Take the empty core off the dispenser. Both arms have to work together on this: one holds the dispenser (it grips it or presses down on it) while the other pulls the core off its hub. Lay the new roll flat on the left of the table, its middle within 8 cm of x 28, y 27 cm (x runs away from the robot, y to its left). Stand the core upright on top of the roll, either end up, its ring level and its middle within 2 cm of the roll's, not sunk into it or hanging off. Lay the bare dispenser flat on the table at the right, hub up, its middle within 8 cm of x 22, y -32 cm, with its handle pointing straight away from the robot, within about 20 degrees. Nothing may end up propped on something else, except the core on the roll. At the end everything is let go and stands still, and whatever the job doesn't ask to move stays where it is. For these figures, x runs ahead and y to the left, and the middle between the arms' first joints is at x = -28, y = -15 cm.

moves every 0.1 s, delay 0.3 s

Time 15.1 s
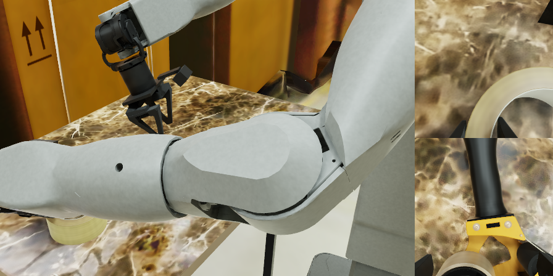C530 R477610452539591490480498402076e538537525 L425632420513572568598500482023e517567348

R500503494502496500500 L500509497
R500502494501497500500 L500510497
R500501496 L500509497
L501509497
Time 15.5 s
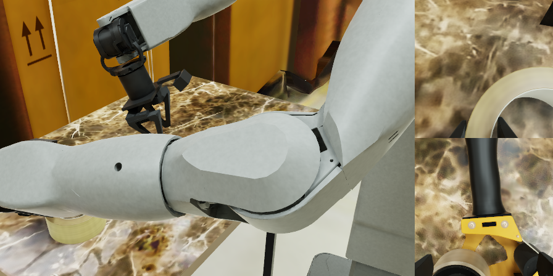C530 R476611451539592494485500401076e537537522 L424632421513572568598500481023e517568349

L501508497499499500531
L501508497499499500531
L502507497498500500527
L503503498499500499507
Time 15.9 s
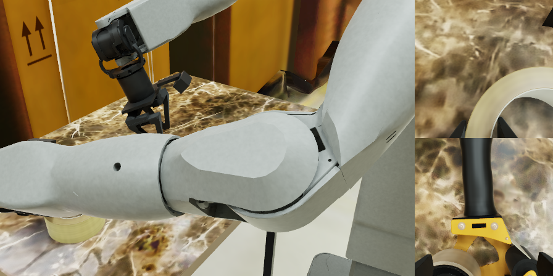C530 R476611448539592495488500401076e536537519 L424632421512572569598501482024e517568349

L501501497
L501501498
L501501498
hold
